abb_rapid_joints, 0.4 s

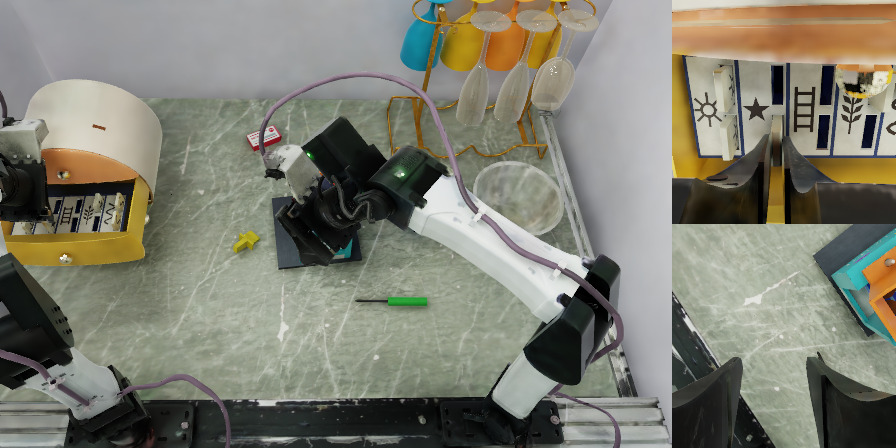R joints 50 94 95 -58 -13 -6, 221 8 240, 19 55 -81, 87 -48 -12, 45. L joints 29 91 79 -52 13 25, 319 461 171, 50 1 -87, 3 -100 1, 7. Camera -180 3 960, 52 -4 -85, -2 -100 3
T_ROB_R: MoveAbsJ [49.9,93.8,95.2,-58.2,-12.5,-5.8], vmax, fine, tool0;
T_ROB_R: g_MoveTo 45.3;
T_ROB_L: MoveAbsJ [29.4,90.6,79.1,-52.2,12.9,24.9], vmax, fine, tool0;
T_ROB_L: g_MoveTo 6.8;

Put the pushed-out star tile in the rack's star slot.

T_ROB_R: g_MoveTo 45.5;
T_ROB_L: MoveAbsJ [29.4,89.8,78.7,-51.9,12.8,25.0], vmax, fine, tool0;
T_ROB_L: g_MoveTo 0.0;
